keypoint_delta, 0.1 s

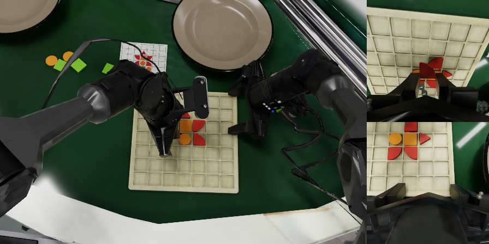R 153 844 359, -51 86 1, 3 0 100, 76. L 21 815 313, 30 95 5, -7 -3 100, 24. Camera 865, 5 93 36, 100 -5 0

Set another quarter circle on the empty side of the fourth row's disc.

R500514496503499495503507486 L511501490513496490507498514
